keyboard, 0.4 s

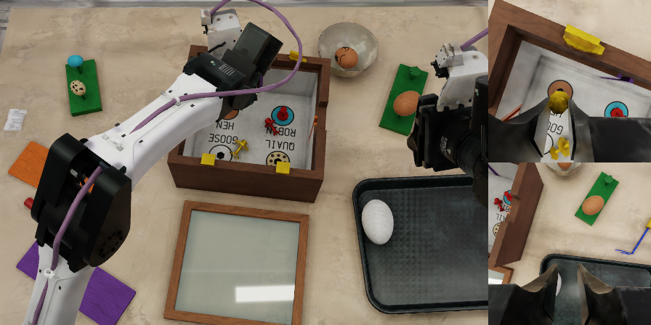R 267 653 322, -13 68 72, 98 0 18, 25. L -34 771 475, -15 74 66, 97 -1 23, 22. Camera 855, 0 92 40, 100 0 0

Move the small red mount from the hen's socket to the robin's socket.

R> d6 f3 s9 q1 L> f10 x11
